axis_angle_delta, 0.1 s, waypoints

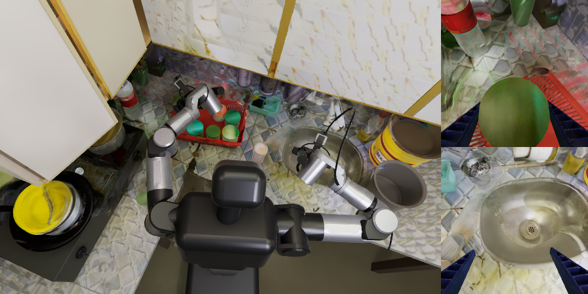R 358 -373 207, 63 -27 -73, -39 -92 0, 103. L 617 251 206, 48 58 -66, 77 -64 1, 88. Camera -193 20 1269, 47 1 -88, 5 -100 1

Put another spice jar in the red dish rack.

right position: 0.0 0.0 0.0; rotation: 0.96 0.20 -0.19 0.8; gripper: 10.3
left position: -0.3 -0.1 -1.3; rotation: 0.31 0.27 -0.91 0.5; gripper: 4.7
